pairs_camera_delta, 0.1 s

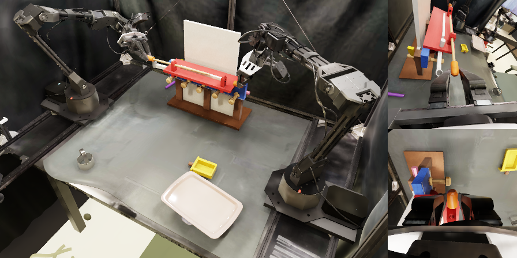R 163 -158 1061, -23 61 75, -48 60 -64, 18. L -182 -281 1209, 67 73 -13, -45 25 -86, 17. Camera 855, 0 -74 -68

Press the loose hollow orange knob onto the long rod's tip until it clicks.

R: position x=+0 y=+0 z=+0 rotation rx=+0.0 ry=-0.1 rz=+0.0 grip=-18 | L: position x=+10 y=+1 z=-3 rotation rx=+0.5 ry=+0.3 rz=+0.4 grip=-17
